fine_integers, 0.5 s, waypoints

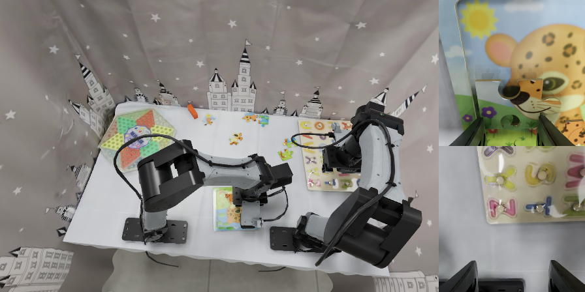R 190 -306 135, 0 0 -100, 0 -100 0, 54. L 110 -54 19, -1 3 -100, -8 100 3, 39. Camera -120 20 827, 47 3 -88, 6 -100 0
19022,-30581,13502,31390,57,-5,5396,10988,-5428,1862,1311,-31311,-497,3901

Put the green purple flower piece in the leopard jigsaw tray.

19019,-30577,13502,31391,68,-4,5490,10952,-5777,2015,1553,-31367,-234,3552
